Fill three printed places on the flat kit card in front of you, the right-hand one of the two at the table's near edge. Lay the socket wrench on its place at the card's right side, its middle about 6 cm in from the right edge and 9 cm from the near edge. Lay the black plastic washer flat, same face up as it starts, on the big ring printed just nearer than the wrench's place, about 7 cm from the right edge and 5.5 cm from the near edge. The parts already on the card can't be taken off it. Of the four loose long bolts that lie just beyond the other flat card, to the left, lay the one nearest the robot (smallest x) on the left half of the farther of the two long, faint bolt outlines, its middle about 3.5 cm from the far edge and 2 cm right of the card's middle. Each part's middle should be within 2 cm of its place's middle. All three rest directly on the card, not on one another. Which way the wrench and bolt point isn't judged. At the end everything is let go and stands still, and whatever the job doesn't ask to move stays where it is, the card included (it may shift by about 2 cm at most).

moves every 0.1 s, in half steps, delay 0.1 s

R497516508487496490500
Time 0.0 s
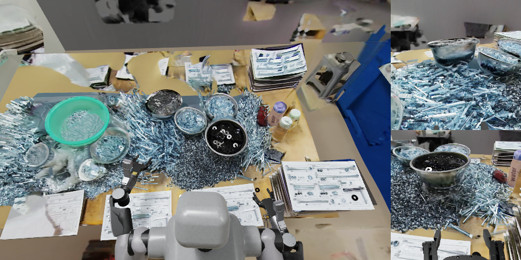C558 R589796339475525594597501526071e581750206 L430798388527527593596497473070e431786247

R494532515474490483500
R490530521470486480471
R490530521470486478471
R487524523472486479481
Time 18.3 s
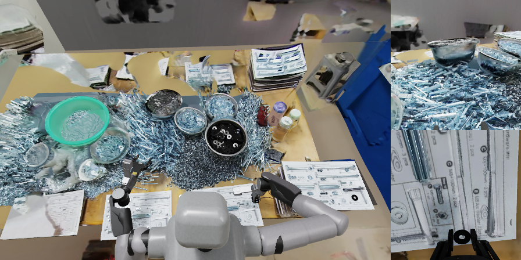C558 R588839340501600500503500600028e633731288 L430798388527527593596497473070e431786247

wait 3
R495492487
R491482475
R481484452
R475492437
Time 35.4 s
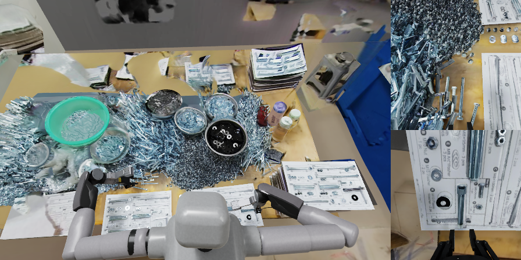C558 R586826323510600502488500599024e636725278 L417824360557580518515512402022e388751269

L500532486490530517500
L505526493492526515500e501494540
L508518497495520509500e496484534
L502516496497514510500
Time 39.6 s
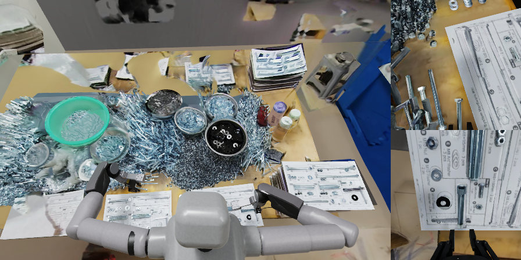C558 R586826323510600502488500599024e636725278 L420841355542590492480501402017e389746287

L500500500500500500489
L500500500500500500490
L500500500500500500490
L500500500500500500490
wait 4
L504478500
L508458499
L538442502
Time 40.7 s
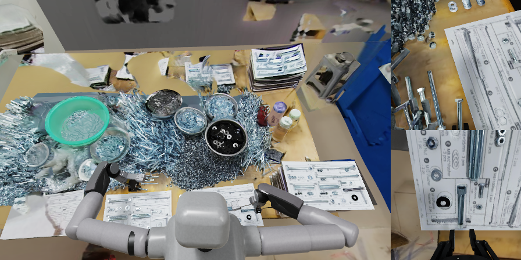C558 R586826323510600502488500599024e636725278 L420839355542590492480500402011e388745287

L564438499502498500490
L579460499502498498490
L575484499502498498490
L577498497500496498490
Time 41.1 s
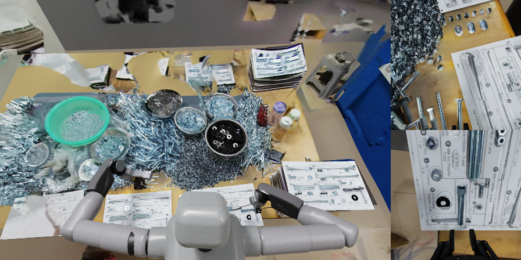C558 R586826323510600502488500599024e636725278 L432830355542591494483501401011e387742285

L551502494e501496512
L551500494e502496514
L559498497500498502490
L579496499500496500490
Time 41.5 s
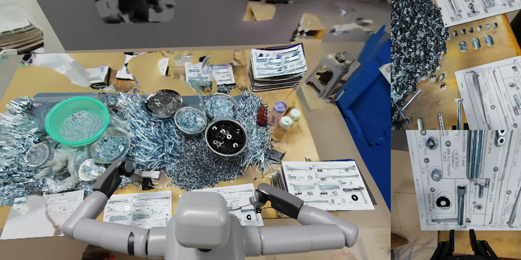C558 R586826323510600502488500599024e636725278 L443830354542591494486500401011e387742286

L553498496
L551498498
L563500499500496500490
L583498496
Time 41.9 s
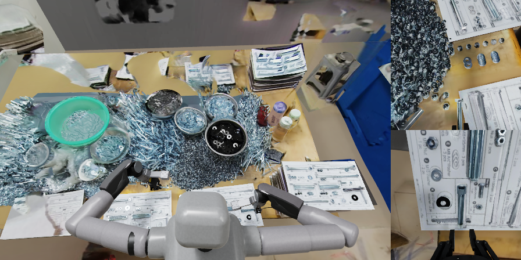C558 R586826323510600502488500599024e636725278 L454830354542591495489500401011e389745289

L553498496
L553498498502498498490
L563500499
L582500491500498498490
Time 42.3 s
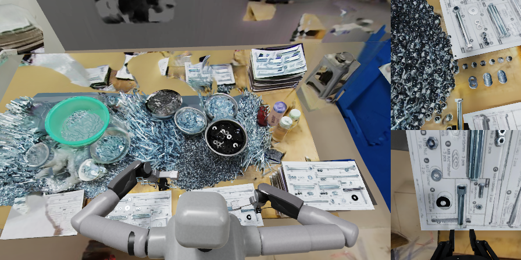C558 R586826323510600502488500599024e636725278 L466830354542591497491501400011e391748292

L551500494
L551498496500498498490e514510522
L563498499e521518529
L581496493500498498490
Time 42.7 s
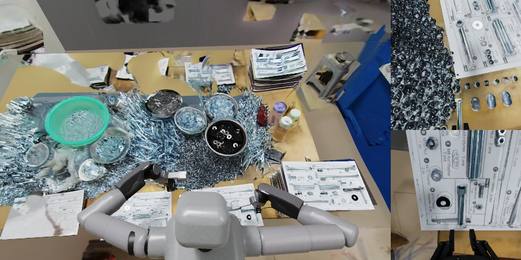C558 R586826323510600502488500599024e636725278 L477830353542591498494501400011e394752296

L553496498
L551498494
L563500497500496500490
L581498495
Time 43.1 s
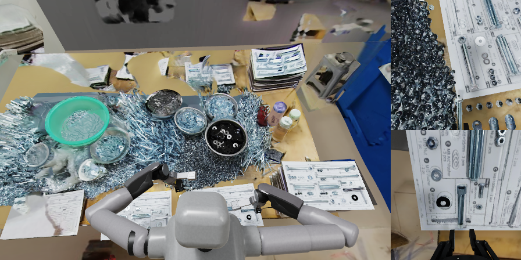C558 R586826323510600502488500599024e636725278 L489830353542591499497501400011e399757300

L553498496
L551498496500498498490
L563500499500494500490
L581498493
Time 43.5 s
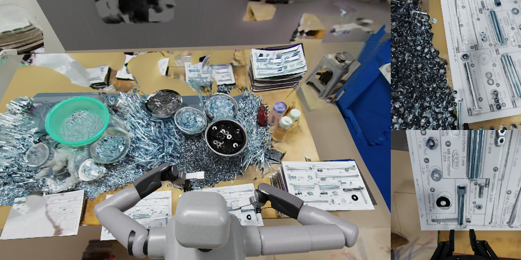C558 R586826323510600502488500599024e636725278 L500830352542591501499501400011e406762305

L551498496
L549498498500498500490
L561500499500494500490
L581498493500496498490
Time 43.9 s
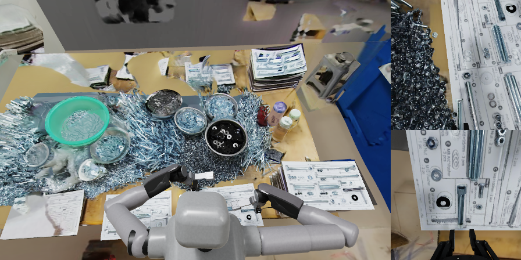C558 R586826323510600502488500599024e636725278 L512829352542591501502501400011e414766309

L551500496
L551500494
L563500497500496500490
L579496493500496498490
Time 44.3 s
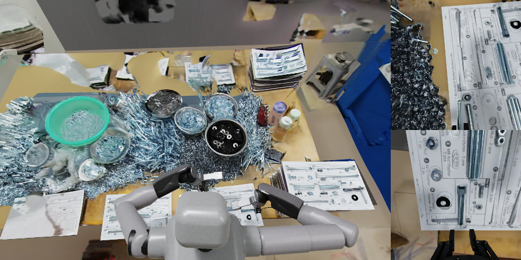C558 R586826323510600502488500599024e636725278 L523830351542591503504501400011e423771312

L551498494
L549500494498498500490
L563502497500496500490
L581498493500496498490
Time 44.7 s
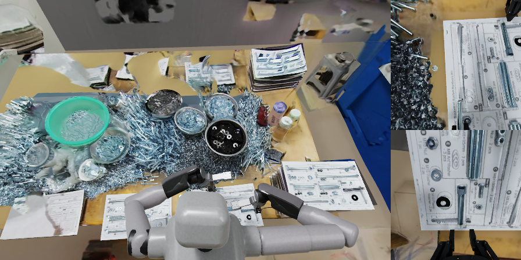C558 R585826323510600502488500599024e636725278 L535829351542591504507501400011e433774314

L549500494
L541508495
L540518499500498500490
L545518493
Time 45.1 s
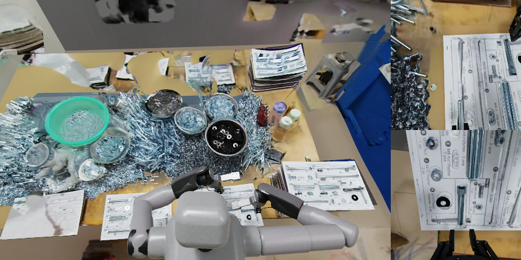C558 R585826323510600502488500599024e636725278 L545830351543590505510501400011e443776315

L533514494498498500490
L521516496
L512518497
L510518499
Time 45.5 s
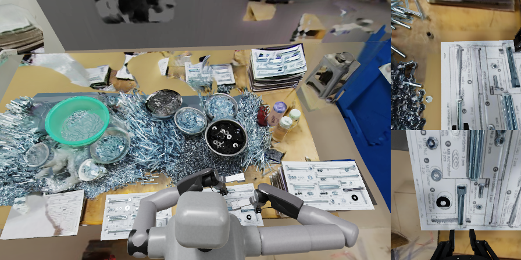C558 R585826323510600502488500599024e636725278 L550834350542590505511500401011e449778314

L510514497
L508510497
L506510497
L506514499
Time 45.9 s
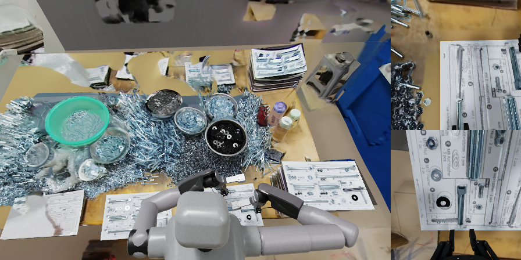C558 R585826323510600502488500599024e636725278 L552836350542590505511500401011e450779313

L506514499
L504508498
L504502498
L504500498
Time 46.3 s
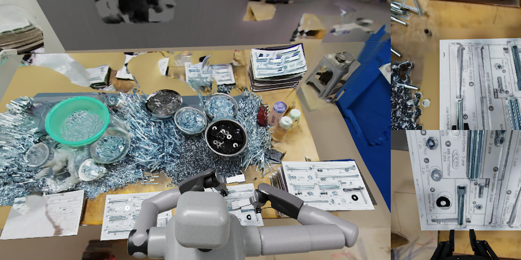C558 R585826323510600502488500599024e636725278 L552838350542590505511500401011e451779313

L502500498
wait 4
L502500498500498500514
L502500498500498500513
L502498498500500500510
hold
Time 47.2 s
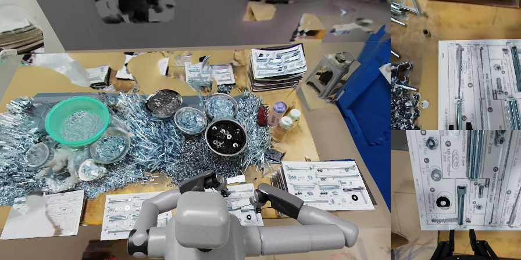C558 R585826323510600502488500599024e636725278 L552839350543590505511500401021e451780312

hold
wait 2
L498478500
L494458499
L472436501
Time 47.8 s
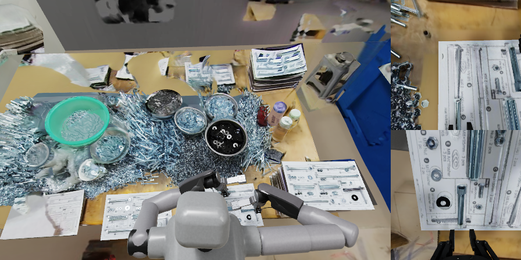C558 R585826323510600502488500599024e636725278 L552836349542591505511500401022e450778314

L447428502
L427426504
L411432508505498507500e399382573
L433454504505498507500e430418544
